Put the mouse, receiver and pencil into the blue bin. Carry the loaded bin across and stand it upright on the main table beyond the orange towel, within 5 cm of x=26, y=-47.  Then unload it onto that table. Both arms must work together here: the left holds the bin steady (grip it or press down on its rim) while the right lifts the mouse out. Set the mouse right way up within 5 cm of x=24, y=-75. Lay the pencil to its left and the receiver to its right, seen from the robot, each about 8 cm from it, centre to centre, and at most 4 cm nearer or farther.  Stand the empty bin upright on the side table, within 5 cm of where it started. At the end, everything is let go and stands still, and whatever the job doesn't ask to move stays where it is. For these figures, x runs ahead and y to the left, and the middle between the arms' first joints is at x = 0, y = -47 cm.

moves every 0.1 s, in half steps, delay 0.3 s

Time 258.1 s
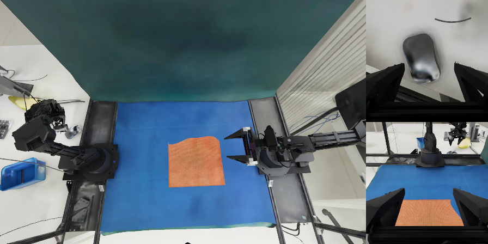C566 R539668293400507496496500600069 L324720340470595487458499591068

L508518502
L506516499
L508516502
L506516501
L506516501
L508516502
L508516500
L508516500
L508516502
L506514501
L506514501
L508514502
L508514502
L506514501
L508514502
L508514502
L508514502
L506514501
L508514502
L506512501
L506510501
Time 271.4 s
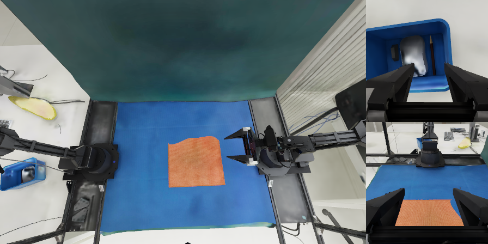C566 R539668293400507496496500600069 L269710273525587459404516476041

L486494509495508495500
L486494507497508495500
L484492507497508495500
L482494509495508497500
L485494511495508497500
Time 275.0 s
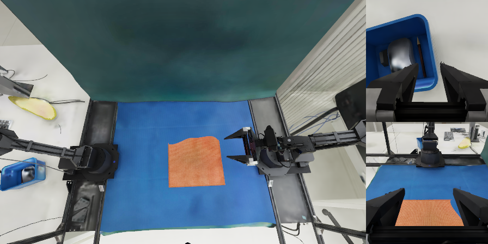C566 R539668293400507496496500600069 L261715274528581449404524485029

L508572491
L508554491
L508538491
L508526491
L508520491
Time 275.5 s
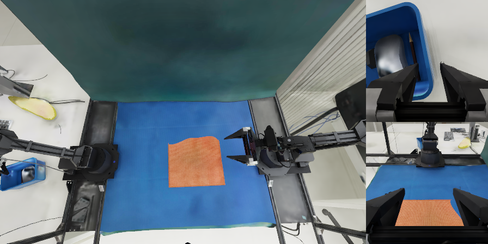C566 R539668293400507496496500600069 L261725274526582449404522486029

L508516491501496496471
L510516492501496496471
L508516491500496498485
L508518491500496498495
L508518491500496498495
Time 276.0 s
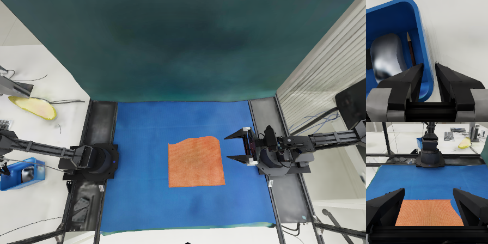C566 R539668293400507496496500600069 L261728274527582449404523486011

L508518491500496498495
L508494491
L508470491
L510434510500506498495
L512400529502514502495
L516410552501524504495
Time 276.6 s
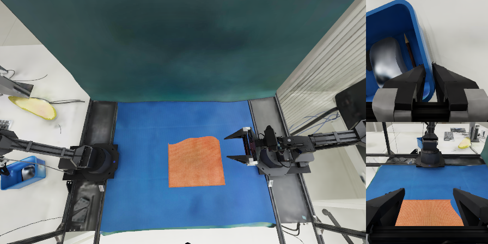C566 R539668293400507496496500600069 L262728274528581449404524486007

L522440574500532502495
L524470574500532500495
L526478571500532502495
L529478567500532502495
L527478559500530502495
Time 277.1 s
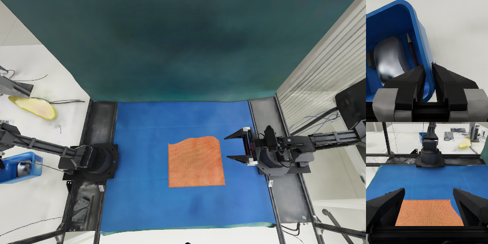C566 R539668293400507496496500600069 L265715283521582446403524500006

L528482563500532502495
L534482566500534502495
L530484561500530500495
L536484562500532500495
L539486561498532500495
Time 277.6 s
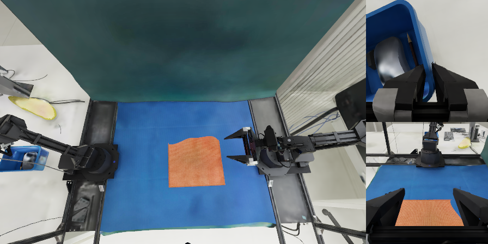C566 R539668293400507496496500600069 L271713298507582443406524523006

L539488559500530502495
L543488560500532502495
L545490560500532500495
L546490556498532500495
L550492557498532500495
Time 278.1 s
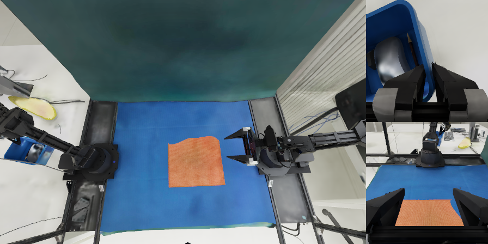C566 R539668293400507496496500600069 L278711313493582443414523545006

L554494556498532500495
L556496554498532500495
L559498553498532500495
L563498550498530500495
L564498548498530500495
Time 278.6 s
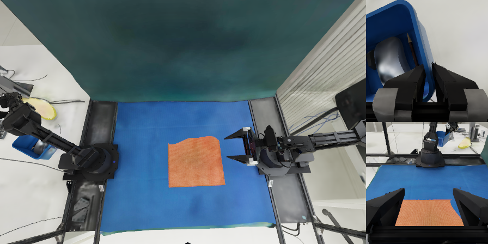C566 R539668293400507496496500600069 L289709326479582447427523565006

L547500532498522500495
L547502530498522500495
L555502530498524500495
L566502538498528502495
L549502528498522502495
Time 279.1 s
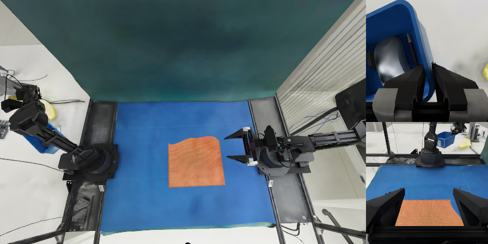C566 R539668293400507496496500600069 L301708338468582453443523579006

L548504524498520500495
L546504515498518500495
L547504518498518500495
L543504517498518500495
L534506511498514500495
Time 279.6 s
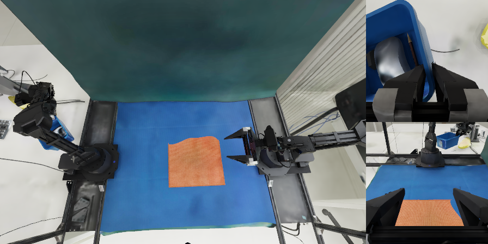C566 R539668293400507496496500600069 L313708345460582459458523588006

L527504506498510502495
L522504504498508502495
L518506502496508499495
L516506501498506500495
L514506501498506500495
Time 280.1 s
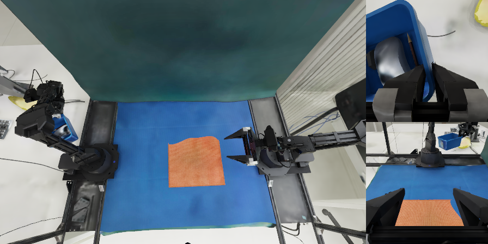C566 R539668293400507496496500600069 L321708349455582465468522592006

L516506501498506500495
L514506501496506499495
L509506498
L505506495
L502506492
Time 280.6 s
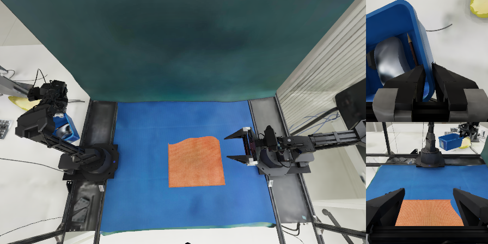C566 R539668293400507496496500600069 L324708350454582467473522594006

L502508492
L501508494
L501506494
L501506494
L501506494
L501506494
L501506494
L501506494
L501506494
L501506494
L501506494
L501506494
L501506496
L500504498
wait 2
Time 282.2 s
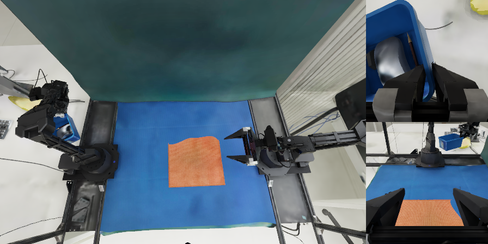C566 R539668293400507496496500600069 L325708350453582467474523594006

R496502509495504497500 L529504510500512500495
R492504521489508492500 L556504517500524502495
R491504525487510491500 L569500524502528500495
R487498532486514491500 L573496523502528500495
R487498536482516488500 L574498517502528500495
R487498536482516490500 L573500515502528500495
R486498538480518490500 L575500513502530500495
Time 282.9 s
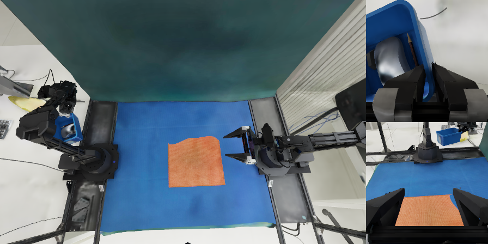C566 R538670295401511500501506600069 L334709353449582472487525596006

R486498540478518489500 L578500510502532500495
R489496536480516490500 L566500507502528498495
R489494536479516492500 L568500506502528498495
R489494536479518492500 L573502504502528498495
R489496534481516492500 L573502504502528500495
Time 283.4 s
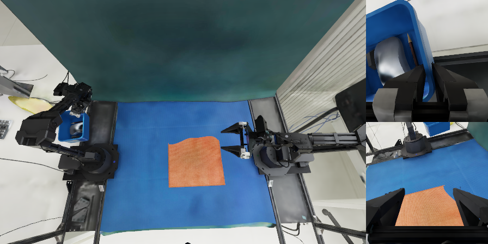C566 R536671302403521509513518597069 L349709355444581484508525596006

R490494537481518492500 L577502503502528500495
R490494537479518492500 L578502499502530500495
R493494535483516493500 L574500499502528498495
R491494535483518493500 L574500497500528498495
R491494535481518494500 L576502495500528498495
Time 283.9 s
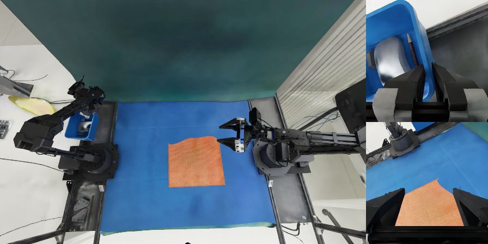C566 R534673310407532517528533590069 L367709357442581499533524591006

R493492533483516494500 L575504495500526500495
R493492535483516494500 L577504493500528500495
R492494537481518494500 L577504491500530500495
R493492533483518494500 L573502492500526498495
R495492534483518494500 L575504491498528500495
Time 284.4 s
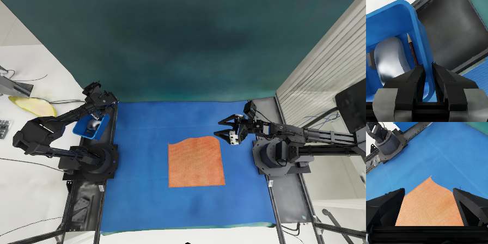C566 R532674317412541523541544580069 L383709356444581514554524581006

R493492535481520494500 L577506491498530500495
R495490534483518494500 L571506494500526500495
R493492533485516495500 L575504495500528498495
R495492536483518494500 L578504495500530498495
R496492532482518496500 L576502497500530498495
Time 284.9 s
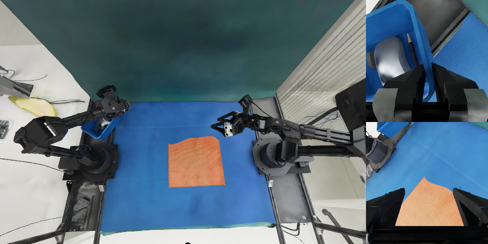C566 R531675323418550527554553566069 L398709354448581525570524568006

R496490532482518496500 L579502494500532500495
R493490533480520496500 L583500494500534500495
R494488529484518497500 L573500494500528500495
R494490531482518496500 L575500493500530498495
R493490533480520496500 L581500492500534498495
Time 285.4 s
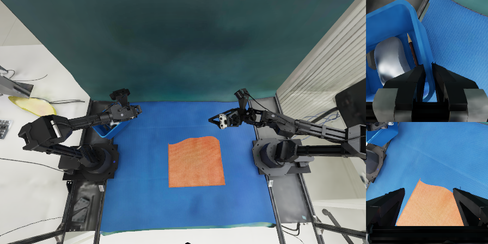C566 R530676330425559530566558548069 L414710351456582537585524548006

R496492532484518497500 L568502495500530498495
R496490532484518497500 L573500492500532498495
R491492533481520494500 L579500494500536498495
R494492527484518497500 L564500495500528498495
R494492529484518497500 L569500492500530498495
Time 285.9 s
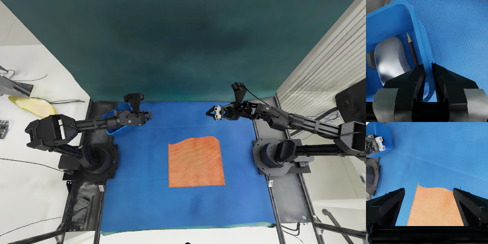C566 R528677336433568530574561528069 L429710349466582547594524525006

R493492533481522494500 L578500489500536498495
R495490525486516497500 L562498494500526498495
R494490527484518497500 L563500490500530498495
R490492531480524496500 L569500490501536496495
R489494536477528493500 L582502488501544496495
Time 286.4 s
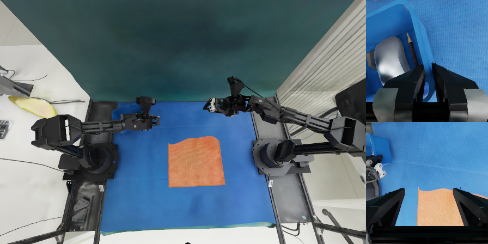C566 R526678342441576529580560507069 L443711346478582553597525501006

R489496536477528491500 L589500483501546496495
R486496538477528491500 L589498485501546496495
R485496536477528493500 L586500487501546496495
R483500533477528491500 L586500487499544496495
R483498531477530491500 L586500487499544496495
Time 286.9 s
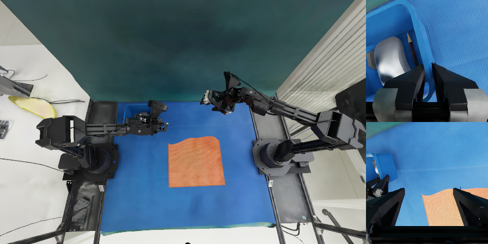C566 R524680347450583525582554483069 L455711344493582556594525475006

R480500531479530492500 L586500487499544494495
R480502529480528490500 L585500485499546494495
R480504527480528490500 L585500485499546494495
R478504526480530490500 L583500484497544493495
R475508522480530488500 L580502486497544493495
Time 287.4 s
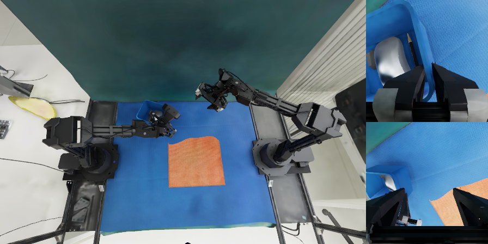C566 R519684353463591518579541454069 L471713340512583555579526444006

R474510519480530488500 L580500488498544491495
R473512515480528486500 L580500490498542491495
R471512511482526486500 L577498493498540491495
R473512505484524487500 L567504499496534491495
R473510501486522487500 L563506503496530489495
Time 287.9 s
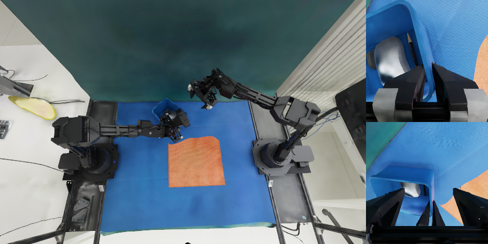C566 R512691358478597507567520429069 L487716336532584544549525417006

R478502496491516492500 L546512505496518489495
R483496493495510495500 L533514507496508489495
R486486491498506498500 L525512509498502489495
R489484492498504498500 L521514508498500491495
R493480493 L517512507497498493495
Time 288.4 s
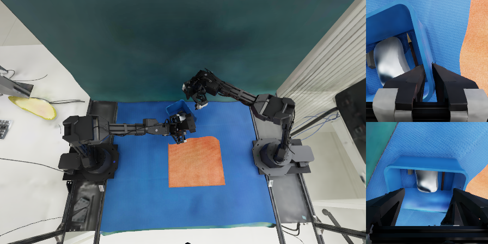C566 R507698360490599498555504417069 L497721333542584534526524407006

R494480491500502500500 L515516505495498493495
R493480493 L509524506495496495495
R500500500500500500500 L500500500500500500495
R500500500 L500500500
R500492498
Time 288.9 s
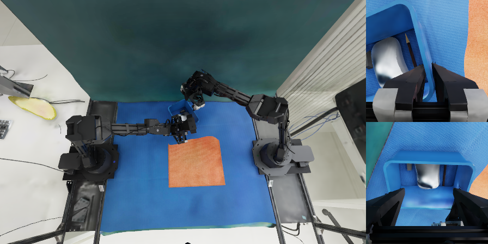C566 R505701360493600495551499414069 L499722334545583533523525406006

R503484496
R505480497
R505478495
R505480495
R489500483496500511500
